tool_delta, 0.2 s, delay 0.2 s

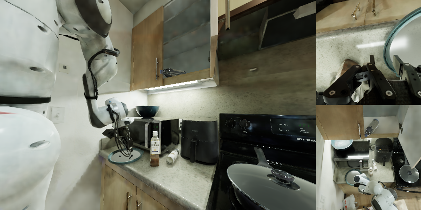R -182 257 651, 30 93 20, -67 6 74, 40. Camera 359, 0 -6 100, 100 -1 0

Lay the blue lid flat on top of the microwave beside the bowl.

R485516547495491506496
